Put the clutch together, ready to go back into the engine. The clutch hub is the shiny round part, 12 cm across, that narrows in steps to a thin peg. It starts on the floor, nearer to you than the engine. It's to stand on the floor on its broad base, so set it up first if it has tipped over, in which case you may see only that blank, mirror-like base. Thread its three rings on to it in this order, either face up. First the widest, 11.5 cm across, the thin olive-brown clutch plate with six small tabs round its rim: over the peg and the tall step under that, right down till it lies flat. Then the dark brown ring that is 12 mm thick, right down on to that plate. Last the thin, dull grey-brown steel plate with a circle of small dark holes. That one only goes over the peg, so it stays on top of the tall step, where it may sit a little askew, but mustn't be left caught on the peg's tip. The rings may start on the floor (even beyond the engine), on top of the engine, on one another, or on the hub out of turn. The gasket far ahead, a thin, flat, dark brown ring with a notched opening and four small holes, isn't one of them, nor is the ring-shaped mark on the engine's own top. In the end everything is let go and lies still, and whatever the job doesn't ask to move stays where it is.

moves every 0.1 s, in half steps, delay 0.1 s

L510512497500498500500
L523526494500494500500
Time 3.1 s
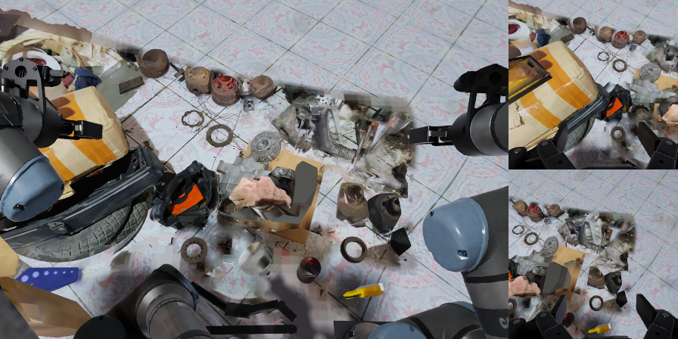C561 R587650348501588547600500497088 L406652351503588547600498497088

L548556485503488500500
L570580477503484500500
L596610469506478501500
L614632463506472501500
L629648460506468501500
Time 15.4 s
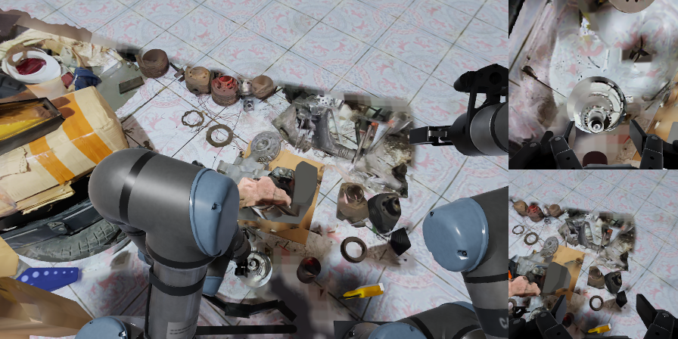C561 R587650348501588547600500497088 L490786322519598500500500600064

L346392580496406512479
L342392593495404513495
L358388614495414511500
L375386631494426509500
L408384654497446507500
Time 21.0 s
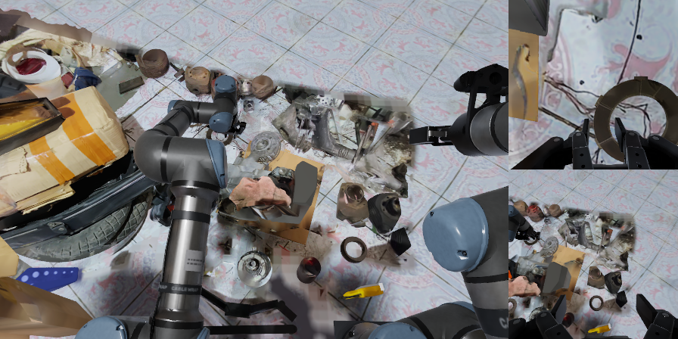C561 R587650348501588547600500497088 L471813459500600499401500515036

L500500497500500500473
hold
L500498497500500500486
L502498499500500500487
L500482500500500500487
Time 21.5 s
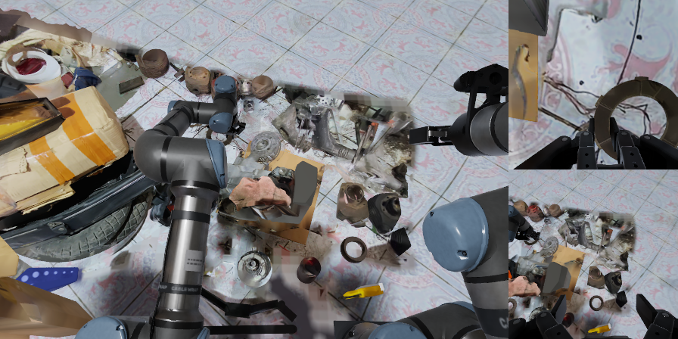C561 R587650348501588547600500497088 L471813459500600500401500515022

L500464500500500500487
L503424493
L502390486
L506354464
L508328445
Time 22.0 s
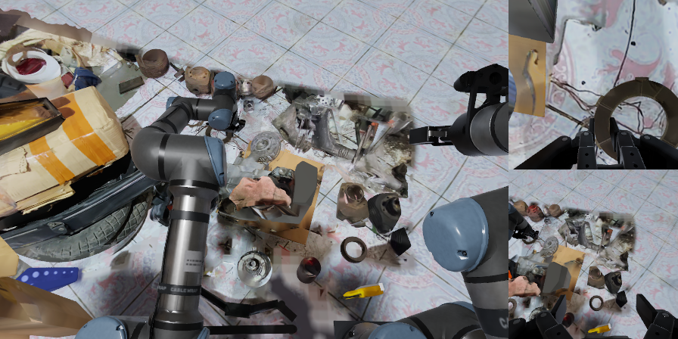C561 R587650348501588547600500497088 L471806458500600499401500515022

L513310429
L514298419
L513296407
L511296399
L504306382
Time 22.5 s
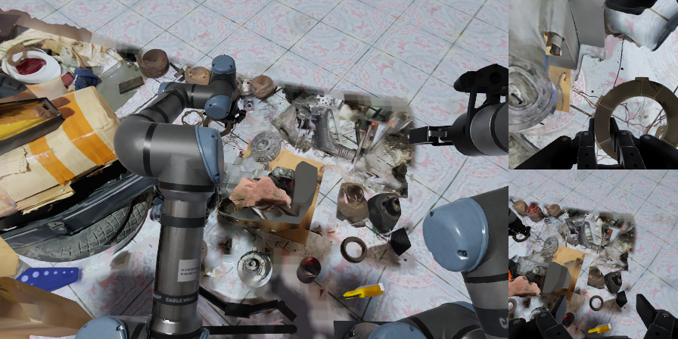C561 R587650348501588547600500497088 L473778448500600499401500515022

L498314369
L488332349
L480348335
L472372319
L464392307
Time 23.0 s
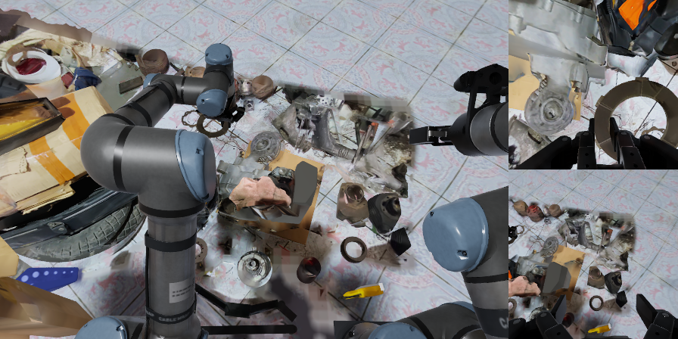C561 R587650348501588547600500497088 L472751428500600499401500515022

L455414299
L449430291
L447442287
L445448284
L451458282
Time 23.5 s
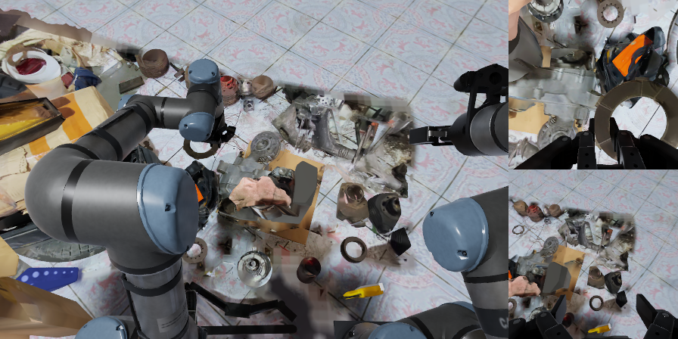C561 R587650348501588547600500497088 L465737397500600499401500515022

L455464282
L470480278
L483496276
L509522282
L531544289
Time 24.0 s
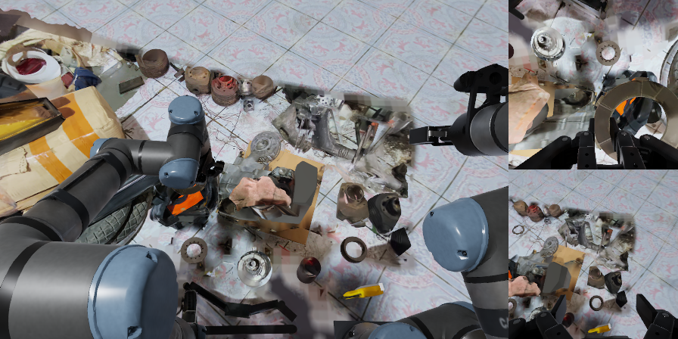C561 R587650348501588547600500497088 L459733364500600499401500515022

L562572308
L585594326
L608616355
L623630376
L635642399
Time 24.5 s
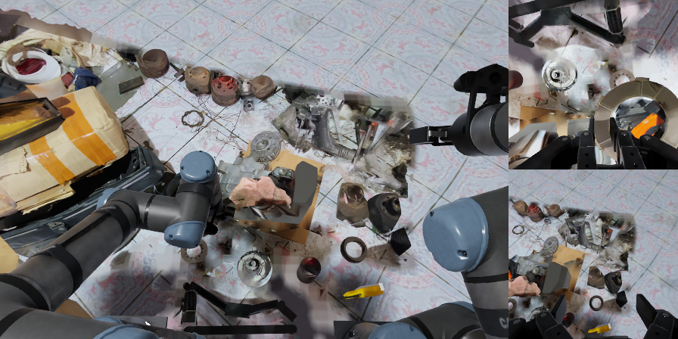C561 R587650348501588547600500497088 L469744336500600500401500515022

L645650417
L649654430
L652658438
L645652446
L640642452
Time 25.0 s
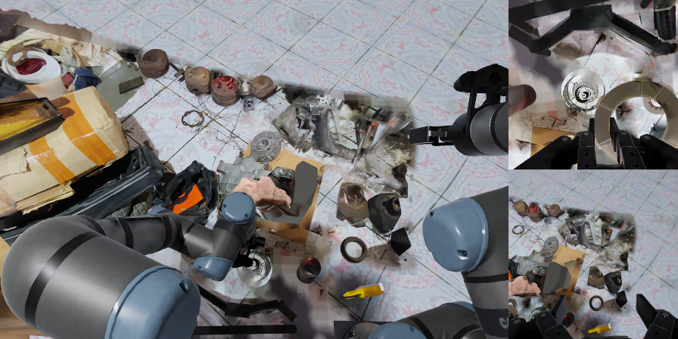C561 R587650348501588547600500497088 L490766323500600499401500515022

L614618460
L593596468
L562564480
L539540489
L524520495
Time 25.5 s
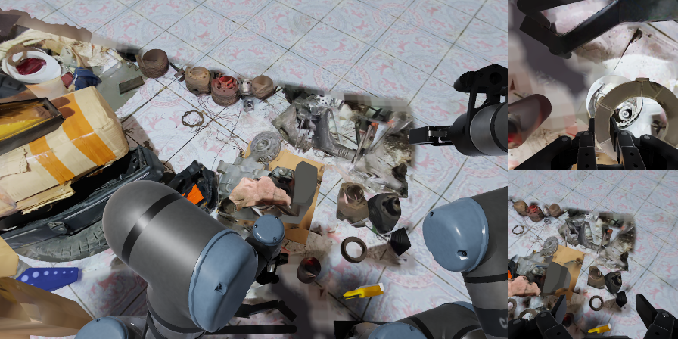C561 R587650348501588547600500497088 L506783318500600499401500515022

L512510499
L507504500
L504502502
L504502502
hold
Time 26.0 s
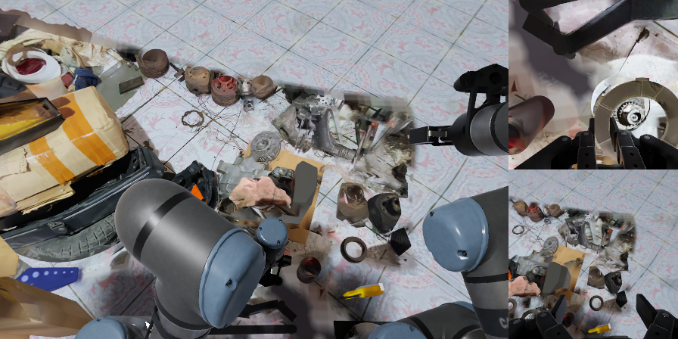C561 R587650348501588547600500497088 L508785317500600500401500515022

hold
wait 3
L500514500
L502530499
L502542499
L503550498
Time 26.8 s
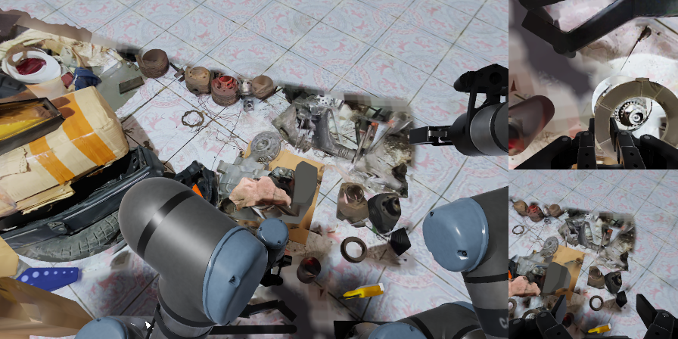C561 R587650348501588547600500497088 L509787317500600500401500515022

L502552499
L502552499
L502546499
L500538500
L500526500
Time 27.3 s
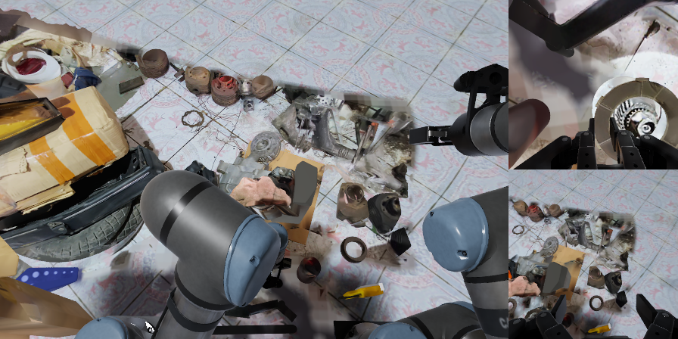C561 R587650348501588547600500497088 L509794317500600500401500515022

L500516500
L500510500
L499504498
hold
hold
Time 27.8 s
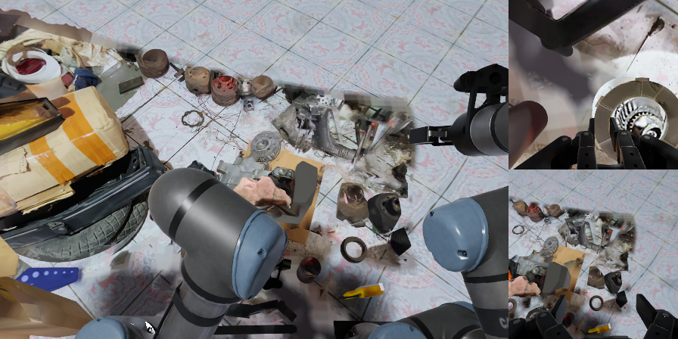C561 R587650348501588547600500497088 L509797317500600500401500515022

hold
hold
R500518497 L499500498500500500514
R499534496496500501500 L499500498500500500506
R500576490493500500500 L500498500500500500506
R500612486487500499500 L501498502500500500506
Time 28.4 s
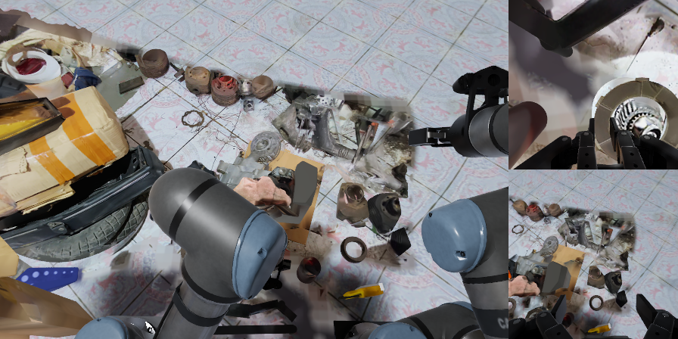C561 R587652347501588547600500497088 L509797317500600500401500515024

R500654480483500500500 L501482502
R500684476480500500500 L501466502
R500706473478500501500 L495438503500496500500
R501716470478498501500 L487418506500494500500
R501724470478498501500 L460424519500480500508
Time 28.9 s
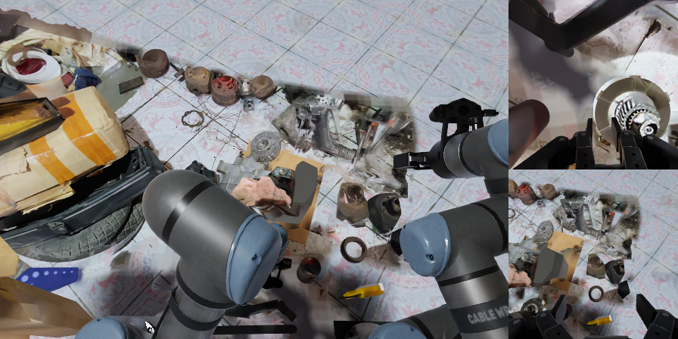C561 R587674345501592539600500497088 L509793317500600500401500515027

R502726469478498501500 L433436530500470500508
R502728469480500500500 L390464546500460500508
R502728469481500501500 L356488560500454500508
R501728467483500500500 L331518566500466500500
R501726467483500500500 L316540569500480500500
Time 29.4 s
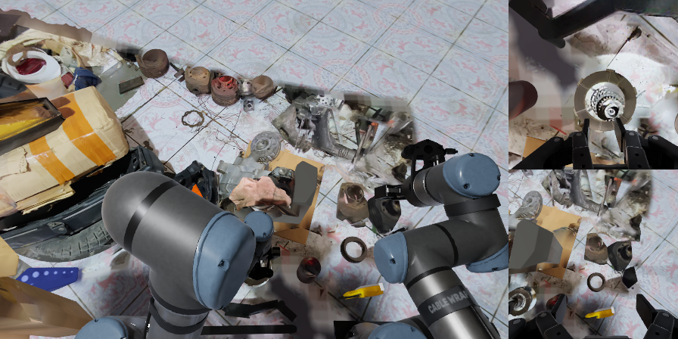C561 R587708341500596529600500498088 L497785322500600500400500500035

R503726466483500500500 L308558568500492500500
R503726466483500500500 L303570564
R503726466483500500500 L314572559500494500500
R502726464483500500500 L325570554500490500500
R502724464481498501500 L355560542500488500500
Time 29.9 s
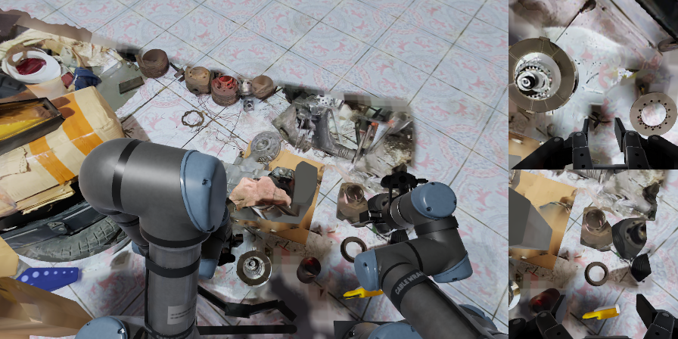C561 R587743337501598520600500498088 L469793333500600500400500493035

R502724462481498501500 L384548534500488500500
R502724462478498501500 L422534521500492500500
R502724462478500501500 L452520512
R502714464478500501500 L475512506
R503702466478500501500 L487506502
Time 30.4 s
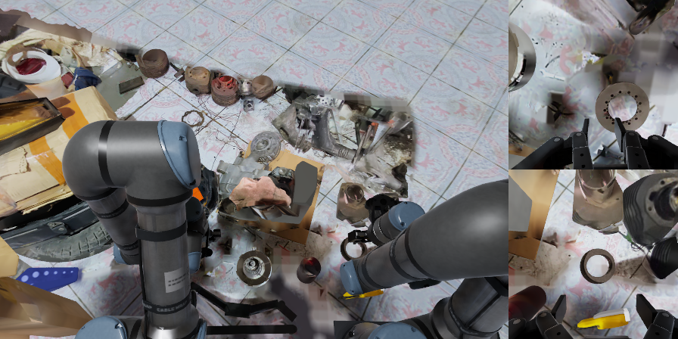C561 R587777332500600510600500499088 L453799338500600500401500488035

R501666474483500500500 L494504499
R501634477486500500500 L497504500
R501590484490500500500
R500554490493500500500
R501530494
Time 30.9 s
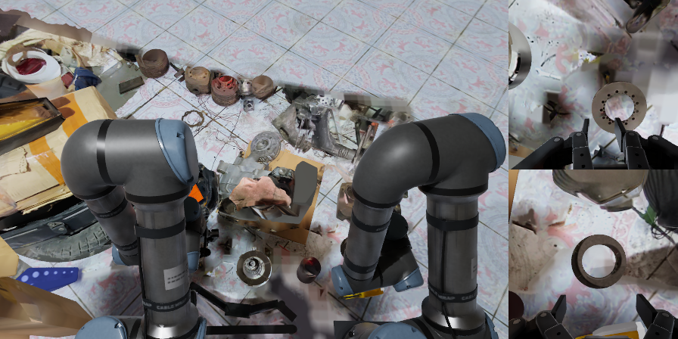C561 R587800329500600501600500498088 L451800338500600500401500488035

R500514497
R500506500
hold
hold
hold
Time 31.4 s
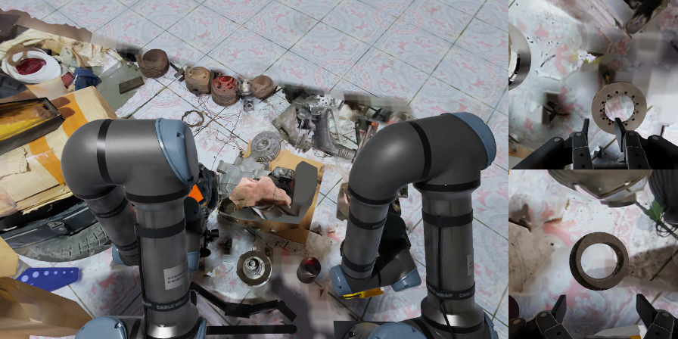C561 R587803328500600500600500498088 L451800338500600500401500488035

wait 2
R499514498
R499528498
R499546498
R499562498
R500568500
R500568500
R500558503
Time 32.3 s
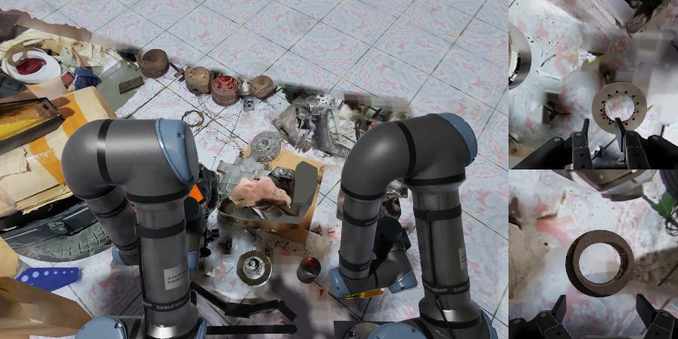C561 R587810328500600499600500498087 L452800338500600500401500488035

R500546507
R499530513
R500518520
R500510517
R501504512
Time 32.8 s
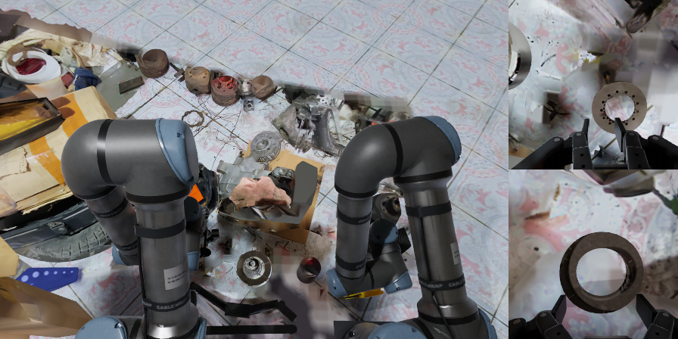C561 R587816329500600500600500498087 L452800338500600500401500488035

R500502507500500500492
R499500506502500499492
R499498506502500499492
R500498503
R500498503500500500495
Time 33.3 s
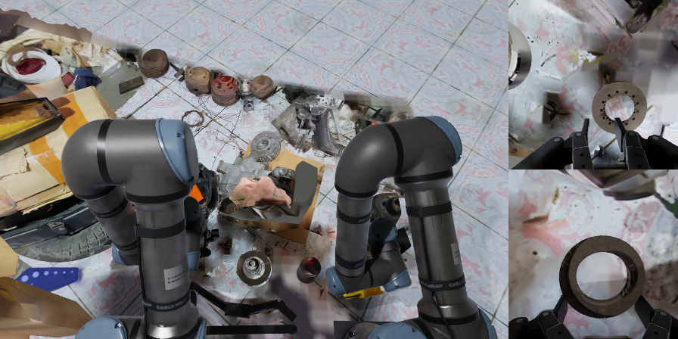C561 R587817330500600500600500498085 L452800338500600500401500488035

R500498503500500500495
R500498500500500500495
hold
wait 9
R500484500500500500490
R500466500
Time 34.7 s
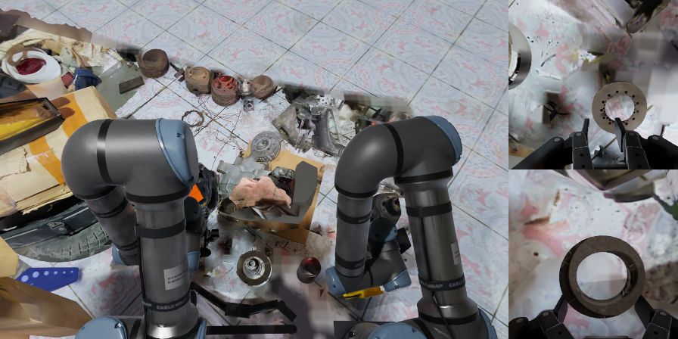C561 R587816331500600500600500498085 L452800338500600500401500488035

R487428492
R474396484
R442368467
R415352453
R385348439
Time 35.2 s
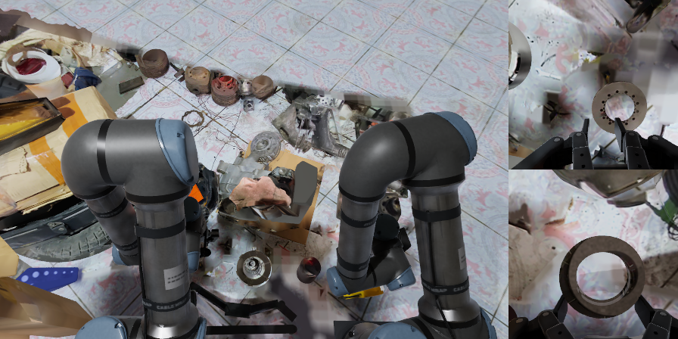C561 R584805329500600500600500498085 L452800338500600500401500488035

R365350431
R339378433
R320404437
R301440445
R289468452
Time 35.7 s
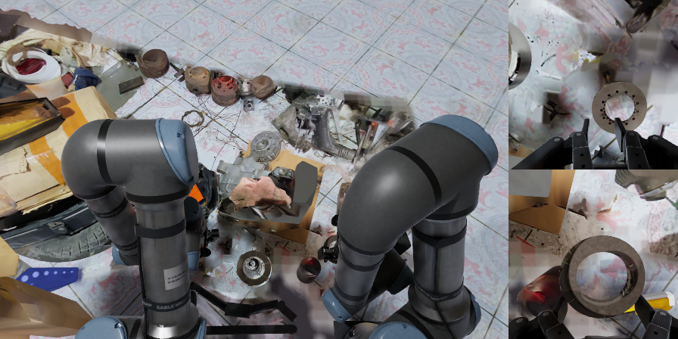C561 R562784320500600500600500498085 L452800338500600500401500488035

R282492459
R275508464
R272520469
R271526472
R282530473
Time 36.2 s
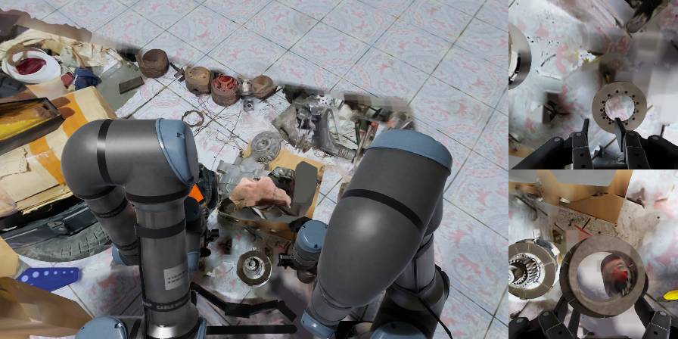C561 R529783315500600500600500498084 L452800338500600500401500488035

R295530477
R331526480
R365522483
R410514488
R445510492
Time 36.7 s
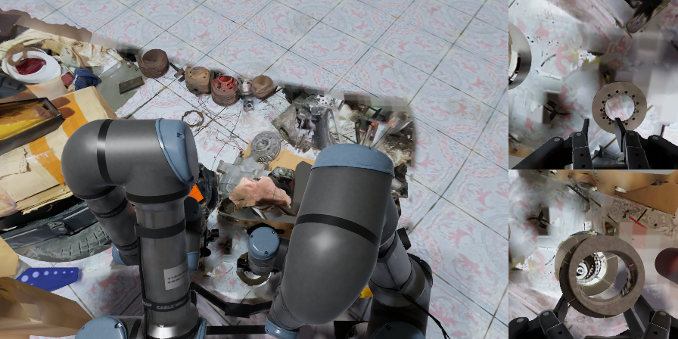C561 R501787312500600500600500498084 L452800338500600500401500488035

R470506496
R486504498
R493502500
R497502500
hold
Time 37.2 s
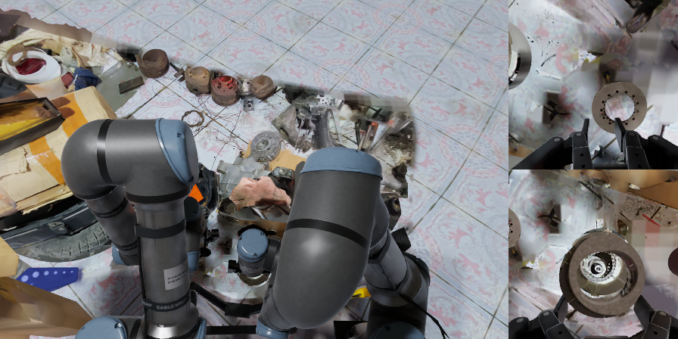C561 R496788311500600500600500498084 L452800338500600500401500488035

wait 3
R499514498
R496528498
R496538498
R496544498
R497546500
R497546500
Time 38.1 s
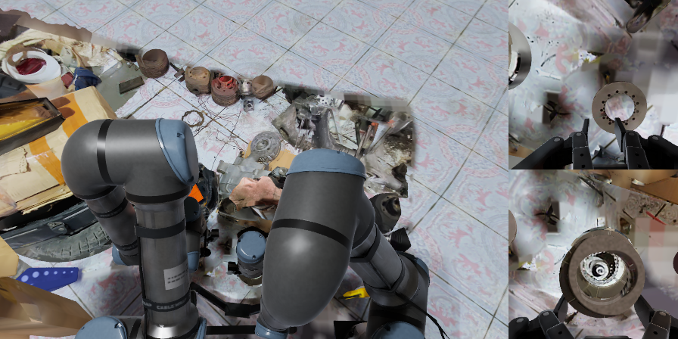C561 R496792311501600500600499498084 L452800338500600500401500488035

R498546501
R498544501
R500544500
R500542500
R500538500
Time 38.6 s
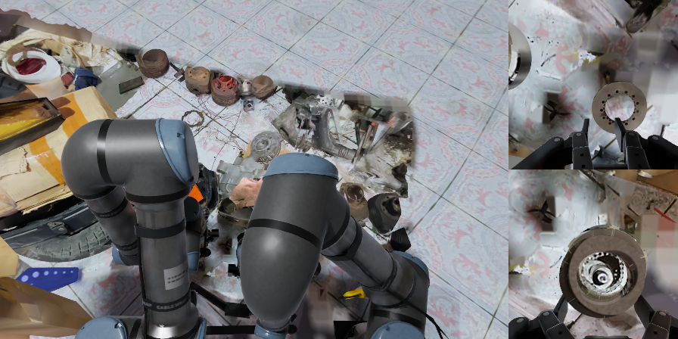C561 R496799311501600500600499498084 L452800338500600500401500488035

R500532500
R498522501
R498514501
R498506501
hold
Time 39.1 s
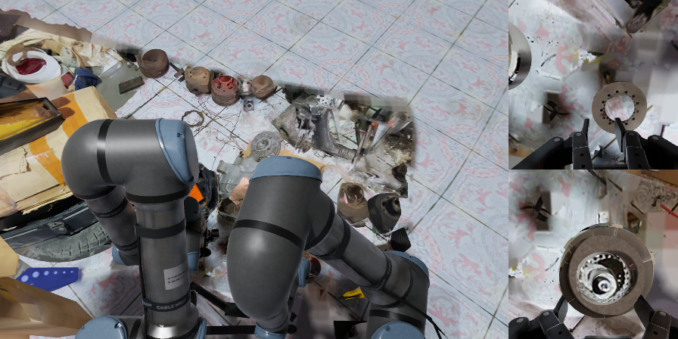C561 R496803311501600500600499498084 L452800338500600500401500488035

hold
hold
hold
R500500500500500500514
hold
hold
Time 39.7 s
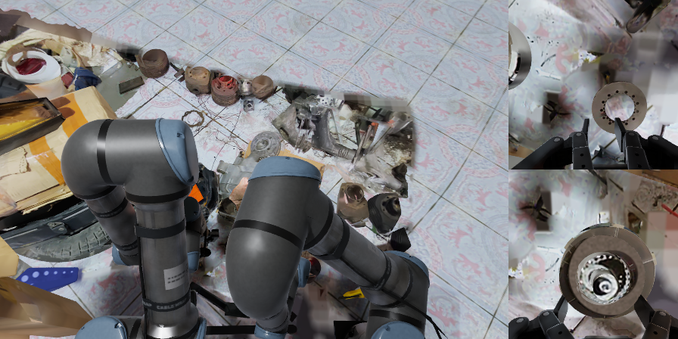C561 R495804311500600500600500498084 L452800338500600500401500488035

hold
R500484497
R501468494
R510440490
R520420486
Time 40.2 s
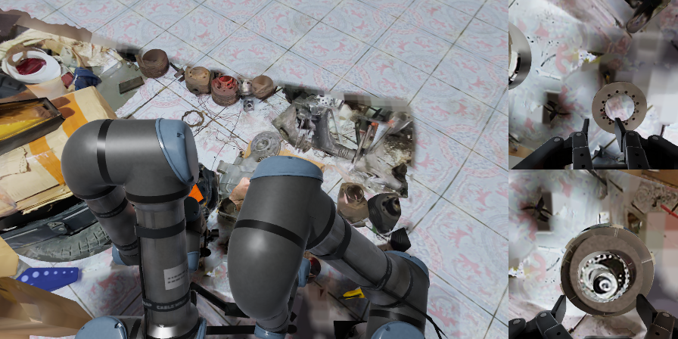C561 R495802311500600500600500498088 L452800338500600500401500488035

R553422485
R584430484
R625430497
R656428509
R675420525 L502516499
